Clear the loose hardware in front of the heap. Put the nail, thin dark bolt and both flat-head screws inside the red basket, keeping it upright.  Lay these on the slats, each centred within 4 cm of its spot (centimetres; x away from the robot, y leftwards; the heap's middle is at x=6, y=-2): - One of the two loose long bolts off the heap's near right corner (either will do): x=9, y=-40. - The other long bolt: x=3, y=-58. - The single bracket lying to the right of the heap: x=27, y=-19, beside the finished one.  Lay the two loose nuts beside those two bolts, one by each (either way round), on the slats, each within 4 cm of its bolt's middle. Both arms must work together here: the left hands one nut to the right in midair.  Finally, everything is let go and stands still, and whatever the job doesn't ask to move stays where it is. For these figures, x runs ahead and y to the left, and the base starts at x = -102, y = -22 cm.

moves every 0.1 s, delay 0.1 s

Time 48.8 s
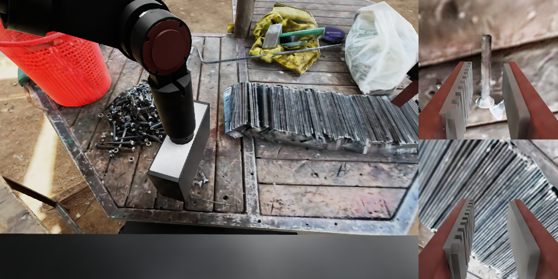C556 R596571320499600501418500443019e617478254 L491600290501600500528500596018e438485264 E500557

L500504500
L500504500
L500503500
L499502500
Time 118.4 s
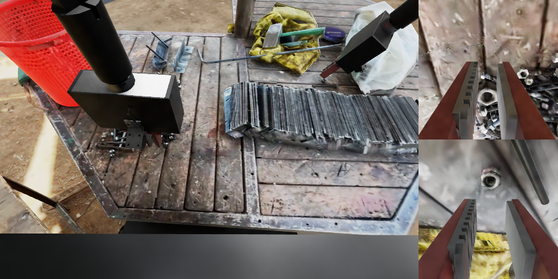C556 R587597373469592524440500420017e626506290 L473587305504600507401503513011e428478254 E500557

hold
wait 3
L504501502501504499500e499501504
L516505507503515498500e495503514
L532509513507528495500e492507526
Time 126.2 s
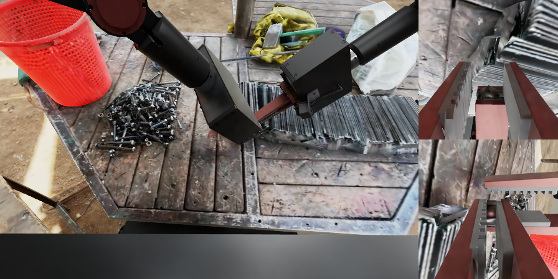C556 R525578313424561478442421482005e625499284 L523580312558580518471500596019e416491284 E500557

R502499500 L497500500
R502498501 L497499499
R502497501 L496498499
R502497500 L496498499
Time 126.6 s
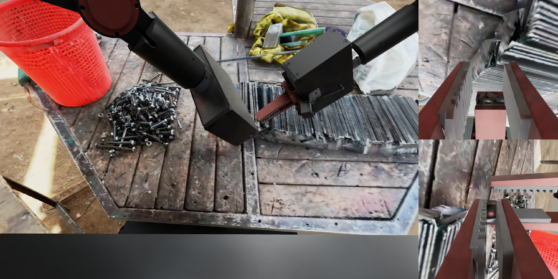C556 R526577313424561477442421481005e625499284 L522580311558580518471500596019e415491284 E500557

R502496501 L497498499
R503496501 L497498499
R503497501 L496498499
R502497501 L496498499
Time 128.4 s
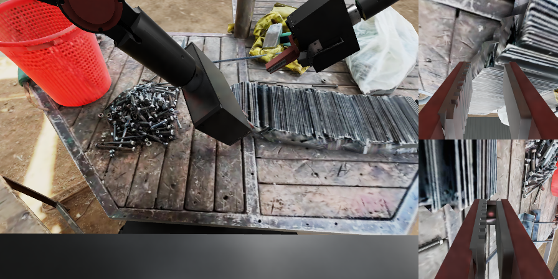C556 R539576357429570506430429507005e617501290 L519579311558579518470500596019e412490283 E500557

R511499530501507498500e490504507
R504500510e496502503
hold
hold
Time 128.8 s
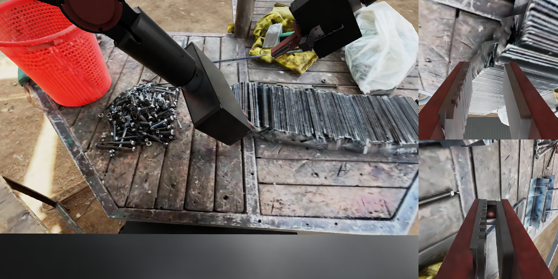C556 R542576365431572510429430510005e613504293 L519579311558579518470500596019e412490283 E500557

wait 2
R502525511500502499500e499512510
R506571528500506497500e500537527
R508580527500507497500e501542528
R504540511500504499500e501521513
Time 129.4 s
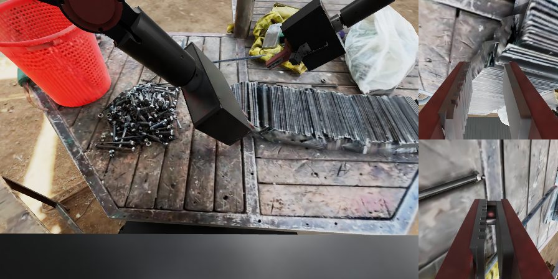C556 R544599373434574514428433516005e613510298 L519579311558579518470500596019e412490283 E500557

R501508502
R500499500
hold
hold
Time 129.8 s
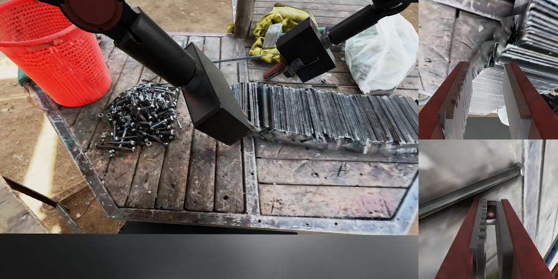C556 R544600373435574515428433516005e613515301 L519579311558579518471500596019e412490283 E500557

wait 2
R500501503
R501502505
R501501503500499500514
R500501500500499500513
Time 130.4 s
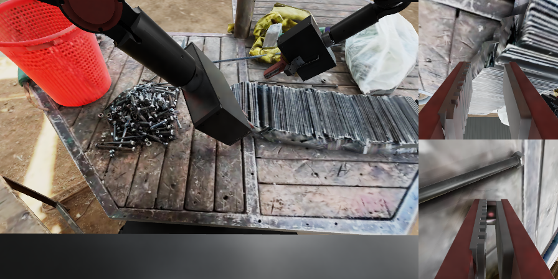C556 R544600375434574516428432516011e613515301 L519579311558579518471500596019e412490283 E500557

R499500500500500500507
hold
hold
hold
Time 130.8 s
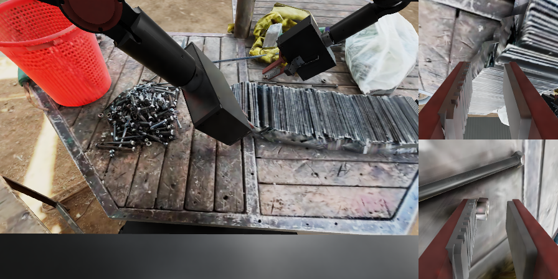C556 R544600375434574515428432516018e613515301 L519579311558579518471500596019e412490283 E500557

R502499499
R503497499
R507492499
R511488498
R507493499
R501498500
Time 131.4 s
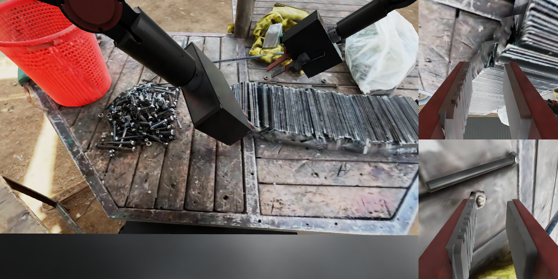C556 R547596375434574516428432516018e615514300 L519579311558579518471500596019e412490283 E500557

hold
hold
R505489500e501495496
R519462499e505483488
R532433496e510472477
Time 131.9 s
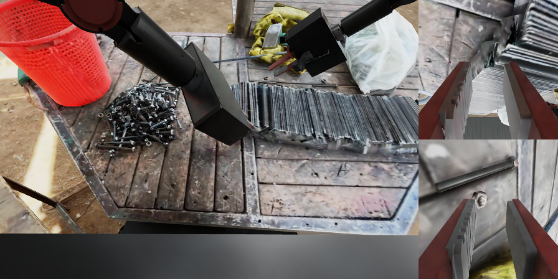C556 R550590373434574514428433515018e616510297 L519579311558579518470500596019e412490283 E500557

R537419490e511467471
R533424484e510471471
R521449486e507481479
R509479495e503493491
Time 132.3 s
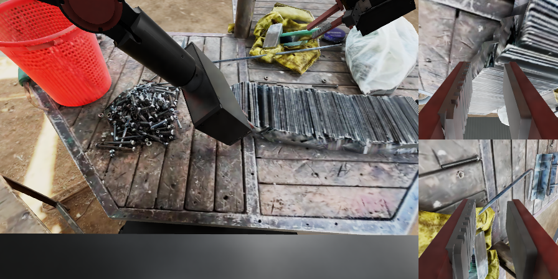C556 R564560369434574516428432515018e619500288 L519579311558579518471500596019e412490283 E500557

R502496499
hold
hold
hold
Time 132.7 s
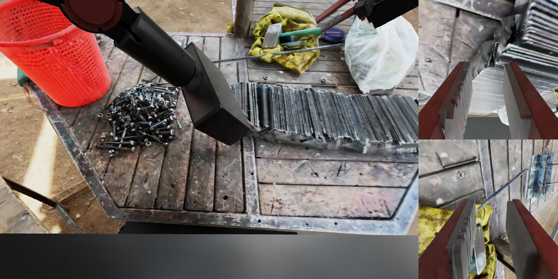C556 R564559368434574516428433515018e620498286 L519579311558579518471500596019e412490283 E500557

hold
hold
hold
hold
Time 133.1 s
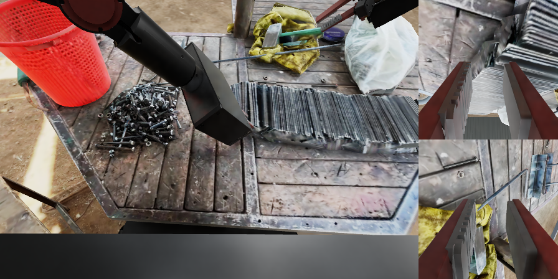C556 R564559368434574516428433515018e620498286 L519579311558579518471500596019e412490283 E500557

hold
hold
hold
hold
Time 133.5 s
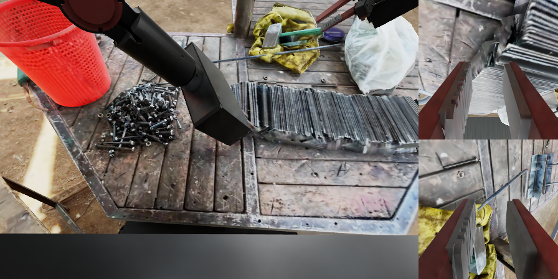C556 R564559368434574516428433515018e620498286 L519579311558579518471500596019e412490283 E500557

hold
hold
hold
hold
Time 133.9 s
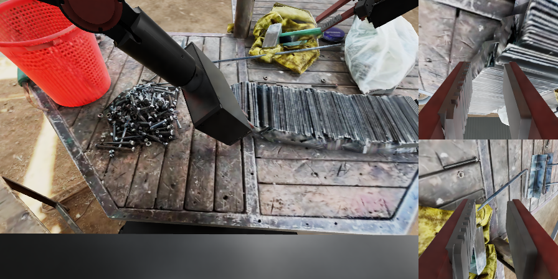C556 R564559368434574516428433515018e620498286 L519578311558579518471500596019e412490283 E500557

done
